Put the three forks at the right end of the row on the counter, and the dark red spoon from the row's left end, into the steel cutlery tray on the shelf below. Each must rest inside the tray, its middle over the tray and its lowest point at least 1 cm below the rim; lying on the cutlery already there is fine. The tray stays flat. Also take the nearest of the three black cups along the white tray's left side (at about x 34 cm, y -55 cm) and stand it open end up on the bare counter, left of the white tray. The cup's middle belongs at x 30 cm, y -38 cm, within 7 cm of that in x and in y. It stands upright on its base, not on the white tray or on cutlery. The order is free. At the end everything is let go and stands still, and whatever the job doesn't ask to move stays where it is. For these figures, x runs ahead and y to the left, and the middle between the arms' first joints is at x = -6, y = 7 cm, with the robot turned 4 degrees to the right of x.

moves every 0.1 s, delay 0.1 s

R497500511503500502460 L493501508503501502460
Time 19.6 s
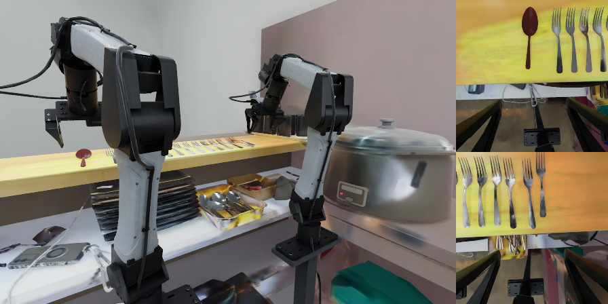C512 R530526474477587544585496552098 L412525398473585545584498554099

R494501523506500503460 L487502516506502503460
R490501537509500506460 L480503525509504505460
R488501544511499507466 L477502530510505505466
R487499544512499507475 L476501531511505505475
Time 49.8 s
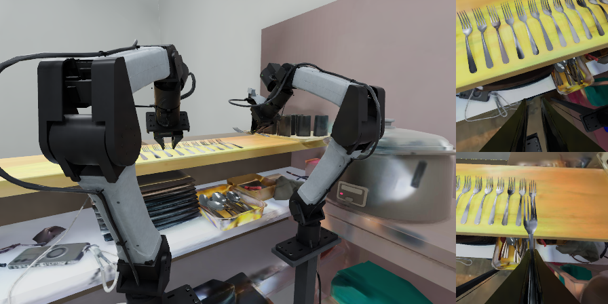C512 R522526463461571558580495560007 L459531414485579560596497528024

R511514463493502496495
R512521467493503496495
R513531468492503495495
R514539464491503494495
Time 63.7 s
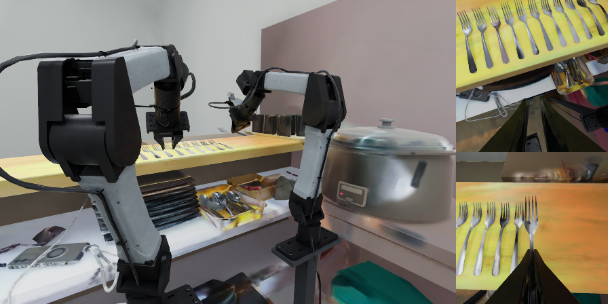C512 R505528488462572558582496558007 L459531414485579560596497528024

hold
R499502501
R499502501
R500502501
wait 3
R505502488
R511503475499500499495
R517504462
R520503454498500498495
R520505452497500498495
R516509464495500498495
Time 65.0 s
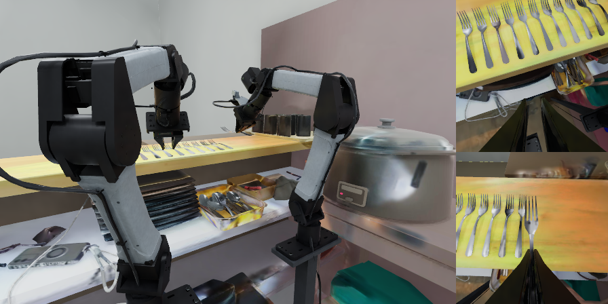C512 R510526478461571559581495559007 L459531414485579560596497528024

R517514465494501497495
R518516464494501496495
R520516457494501496495
R517512465495501497495
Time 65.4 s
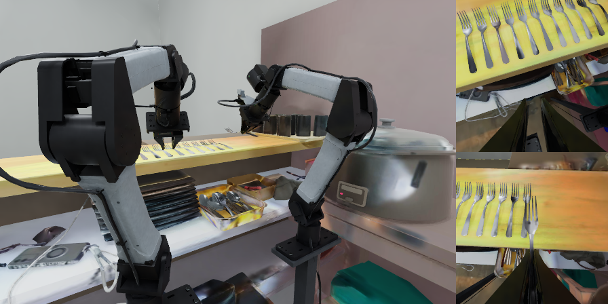C512 R514526467461572558580496559007 L459531414485579560596497528024

R518512465495501497495
R518516464494502496495
R520520458493501495495
R518517466494502496495
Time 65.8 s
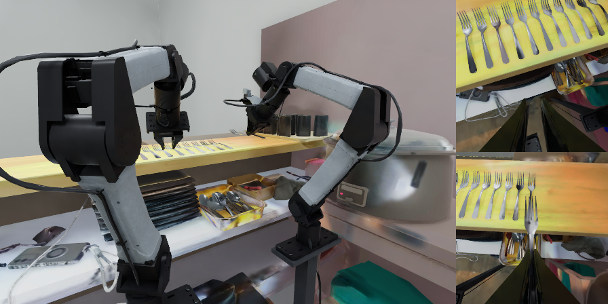C512 R518526456460573556579496561007 L459531414485579560596497528024

R519525471494503495495
R518535474494504494495
R518544471493503493495
R514534480494503495495
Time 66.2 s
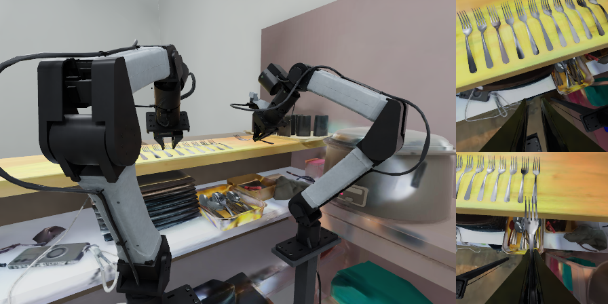C512 R523531445461575554578496562007 L459531414485579560596497528024

R511535491496505496495
R506541499496505496495
R503551500496504496495
R500537501498502498495
